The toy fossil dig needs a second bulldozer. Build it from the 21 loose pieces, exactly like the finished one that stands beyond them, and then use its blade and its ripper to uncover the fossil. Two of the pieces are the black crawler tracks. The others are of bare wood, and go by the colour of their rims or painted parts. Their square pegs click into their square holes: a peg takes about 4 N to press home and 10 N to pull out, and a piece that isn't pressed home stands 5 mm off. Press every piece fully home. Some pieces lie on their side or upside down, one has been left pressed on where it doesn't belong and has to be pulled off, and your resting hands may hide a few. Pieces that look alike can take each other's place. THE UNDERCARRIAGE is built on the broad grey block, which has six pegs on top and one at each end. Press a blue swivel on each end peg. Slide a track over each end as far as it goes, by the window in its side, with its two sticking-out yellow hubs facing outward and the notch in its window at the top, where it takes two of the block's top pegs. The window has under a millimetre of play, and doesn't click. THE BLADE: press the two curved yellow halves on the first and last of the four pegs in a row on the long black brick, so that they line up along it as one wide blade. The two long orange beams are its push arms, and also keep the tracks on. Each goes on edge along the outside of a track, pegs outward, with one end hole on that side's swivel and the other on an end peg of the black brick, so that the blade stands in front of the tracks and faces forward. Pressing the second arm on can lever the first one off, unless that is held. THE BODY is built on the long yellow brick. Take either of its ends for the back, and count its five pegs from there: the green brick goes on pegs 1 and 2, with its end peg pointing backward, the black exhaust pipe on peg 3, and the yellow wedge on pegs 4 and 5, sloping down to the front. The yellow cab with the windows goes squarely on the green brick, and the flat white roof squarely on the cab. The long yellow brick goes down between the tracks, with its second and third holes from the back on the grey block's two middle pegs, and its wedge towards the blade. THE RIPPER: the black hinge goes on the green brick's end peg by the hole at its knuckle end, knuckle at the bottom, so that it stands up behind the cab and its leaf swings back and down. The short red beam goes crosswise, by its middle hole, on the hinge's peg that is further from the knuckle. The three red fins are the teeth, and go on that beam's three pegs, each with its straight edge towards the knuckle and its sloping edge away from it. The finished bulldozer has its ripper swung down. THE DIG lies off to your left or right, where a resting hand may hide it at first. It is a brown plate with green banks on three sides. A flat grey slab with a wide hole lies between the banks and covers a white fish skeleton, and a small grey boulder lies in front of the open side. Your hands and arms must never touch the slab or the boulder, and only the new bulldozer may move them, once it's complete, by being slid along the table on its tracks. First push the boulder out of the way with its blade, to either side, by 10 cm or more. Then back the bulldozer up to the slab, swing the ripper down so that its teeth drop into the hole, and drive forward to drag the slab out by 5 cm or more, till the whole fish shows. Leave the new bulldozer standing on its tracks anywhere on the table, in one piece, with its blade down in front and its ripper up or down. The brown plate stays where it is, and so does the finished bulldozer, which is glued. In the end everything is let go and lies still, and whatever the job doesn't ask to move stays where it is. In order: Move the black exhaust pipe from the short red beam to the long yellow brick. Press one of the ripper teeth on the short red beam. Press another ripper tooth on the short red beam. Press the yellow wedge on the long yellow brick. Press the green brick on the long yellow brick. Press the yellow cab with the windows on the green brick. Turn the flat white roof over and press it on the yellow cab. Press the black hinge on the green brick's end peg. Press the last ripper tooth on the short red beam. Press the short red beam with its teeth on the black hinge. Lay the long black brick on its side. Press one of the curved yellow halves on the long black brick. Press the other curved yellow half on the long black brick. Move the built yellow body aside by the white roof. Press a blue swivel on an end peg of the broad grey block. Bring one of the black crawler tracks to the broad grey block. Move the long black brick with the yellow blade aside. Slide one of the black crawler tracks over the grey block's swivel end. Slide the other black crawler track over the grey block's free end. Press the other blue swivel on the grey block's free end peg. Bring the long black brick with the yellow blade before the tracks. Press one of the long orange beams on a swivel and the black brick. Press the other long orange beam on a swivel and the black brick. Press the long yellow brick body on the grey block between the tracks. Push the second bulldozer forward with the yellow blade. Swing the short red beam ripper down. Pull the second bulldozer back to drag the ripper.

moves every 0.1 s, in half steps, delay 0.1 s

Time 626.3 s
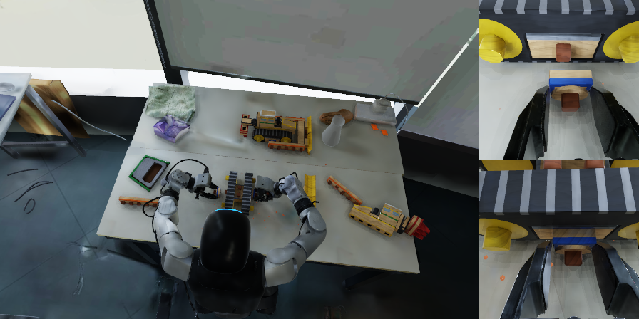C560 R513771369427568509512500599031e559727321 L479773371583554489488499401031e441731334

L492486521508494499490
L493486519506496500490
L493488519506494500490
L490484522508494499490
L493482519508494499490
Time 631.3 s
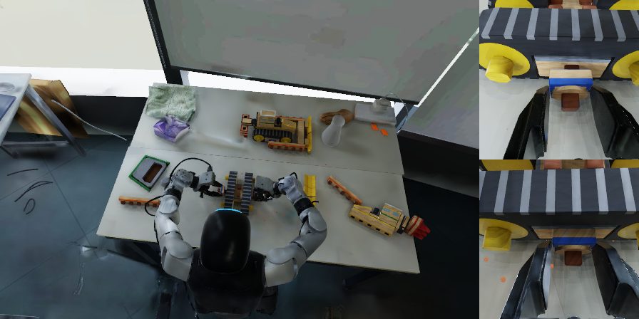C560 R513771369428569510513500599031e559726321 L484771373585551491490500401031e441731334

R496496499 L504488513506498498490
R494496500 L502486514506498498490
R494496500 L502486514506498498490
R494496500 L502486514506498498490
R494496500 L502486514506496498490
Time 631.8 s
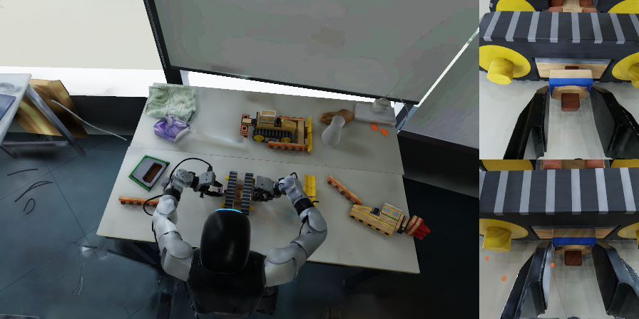C560 R513771369428569509513500599031e559726321 L484771373585551492490500400031e440730334

R494496500 L502486514506498498490
R494496500 L502486514506498498490
R494496500 L500486515508498498490
R494496500 L503484516508498498490
R494496500 L503482516508498498490
R494496500 L503484516508498498490
R496498499 L497486516508496498490
R500500500 L491488518506496500490
R502500499500500500490 L489488518507496502490
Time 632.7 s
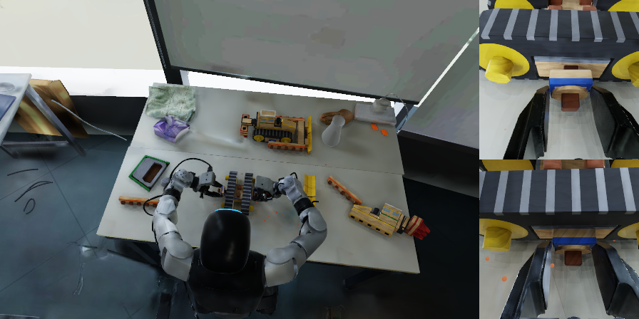C560 R513771369428569509513500599031e559726321 L484771373585552491490500400031e440730334

L487490517505500503490
R504500501 L484490516506502500490
R504500501 L485488519506500500490
R504500501 L486484521508496499490
R506502500 L490482522508494499490
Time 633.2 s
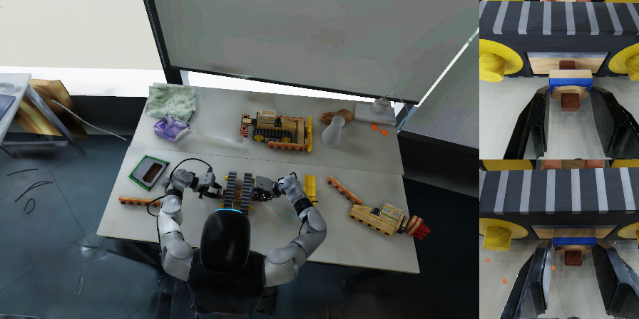C560 R512771368427568509512500599031e559727321 L483773371584553487486498401031e444731335

R507502502 L492482521508494499490
R507502502 L496482520508494498490
R507502502 L494484521508494498490
R507502502 L494484521508494499490
R507502502 L494482521508494499490
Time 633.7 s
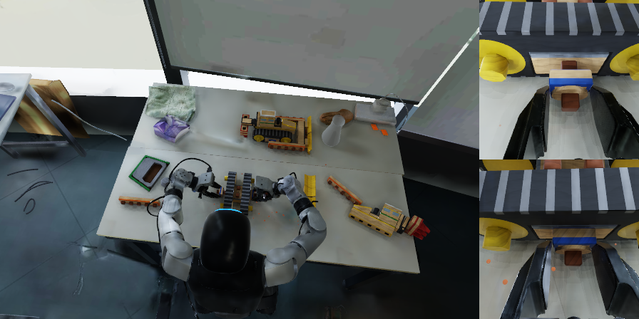C560 R512771368427568509512500599031e559727321 L482772372584553487486498401031e444731335

R507502502 L493482519508494499490
R509502501 L497486516506496500490
R509502501 L493488517506496500490
R507502502 L493490517506496500490
R507502502 L493488519506494500490
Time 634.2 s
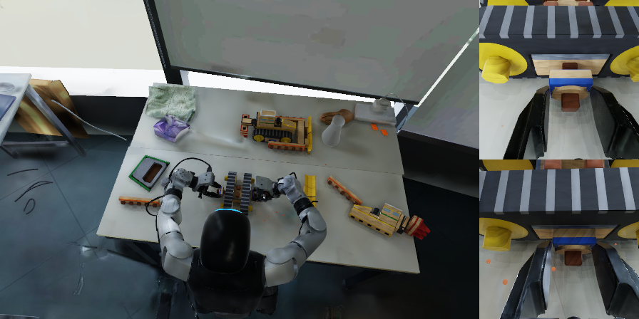C560 R512771368427568508512500599031e559727321 L483772372584553487486499401031e443731335

R507502502 L492484521508494499490
R507502502 L493484519506494500490
R507502502 L495484518506494498490
R507502502 L493486519506494498490
R507500502 L495488518506496500490
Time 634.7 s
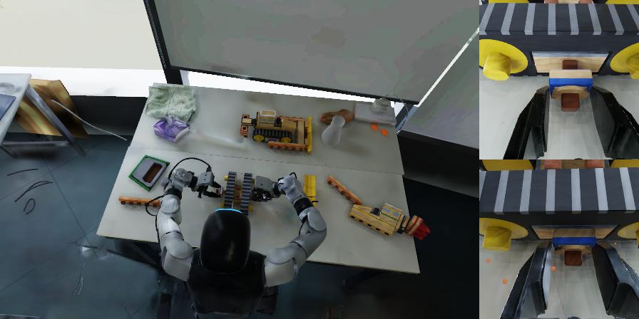C560 R512771368427568509512500599031e559727321 L482772372584553488486498401031e443731335

R504500501 L493486519508494499490
L492482521508494499490
L495484518508496498490
L497488516506496498490
L494484521508494499490
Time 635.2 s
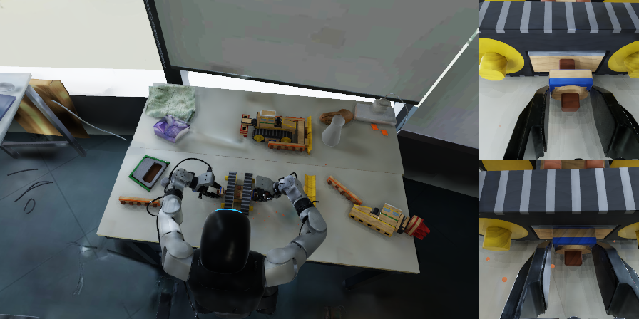C560 R513771369428568509512500599031e559726321 L483772372584552487486498401031e444731335

L492482521508494499490
L494484521508494499490
L495486518506494500490
L495486518506494500490
L495486516506496500490
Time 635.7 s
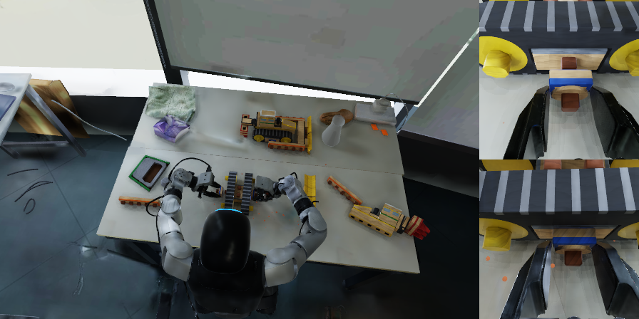C560 R513771368428569509512500599031e559726321 L482772372584553488487499401031e444731335

L495488516506496500490
L493488519506496500490
L493486519508496499490
L494484521508494499490
L492482521508494499490
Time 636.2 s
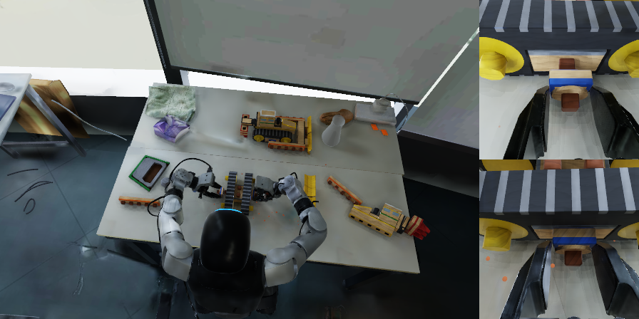C560 R513771368428569509512500599031e559726321 L482772372584553487486498401031e444731335

L495484518506494498490
L493486517506494500490
L493486519508494499490
L495488516506496500490e501494504
L497490516506496500490
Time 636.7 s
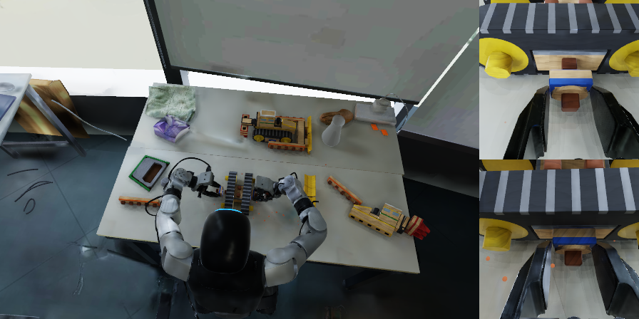C560 R513771368428569509512500599031e559726321 L482772372584553488487499401031e443731335

L493488517506494500490
L492486520508494499490
L493486517506496498490e503494503
L493488517506496498490
L488480516508482504490
